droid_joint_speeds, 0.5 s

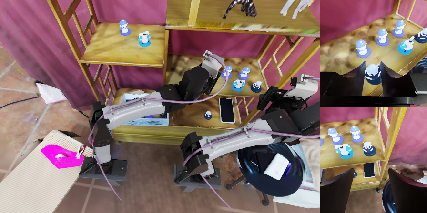R joints -73 66 83 -46 -63 -25, 212 -433 385, 97 -12 -21, -13 -99 -1, 71. L joints -64 103 102 -9 -29 -2, 306 -220 368, 82 -56 -13, -57 -82 -4, 31. Camera -196 -47 900, 54 3 -84, 8 -100 1

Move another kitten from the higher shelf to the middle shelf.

[0.00, 0.00, 0.00, 0.00, 0.00, 0.00, 0.18, -0.07, 0.47, 0.58, -0.22, -0.31, -0.11, 0.84]
